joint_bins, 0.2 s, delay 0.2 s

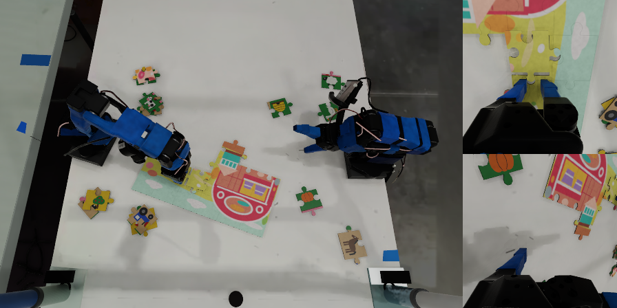R joints 2 -101 88 68 5, -4 -168 58, -2 58 -82, -7 81 58, 114. L joints 7 22 7 61 -82, -84 105 16, 0 0 -100, -96 27 0, 16. Camera -262 -18 636, 37 2 -93, 8 -100 1

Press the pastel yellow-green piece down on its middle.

128 128 128 128 128 255 129 137 119 115 163 38
